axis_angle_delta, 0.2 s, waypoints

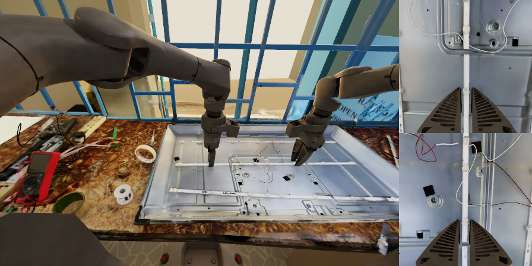R 285 -408 27, 0 0 -100, 100 3 0, 23. L 277 -28 27, 0 0 -100, -100 -3 0, 23. Base. Camera -220 26 545, 81 -1 -59, 0 -100 1

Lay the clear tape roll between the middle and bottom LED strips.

right position: 0.0 0.1 0.9; rotation: -0.45 0.85 -0.28 0.3; gripper: 2.3
left position: 0.0 0.2 1.2; rotation: -0.70 0.63 0.35 0.4; gripper: 2.3
base: 0.0 0.0 0.0
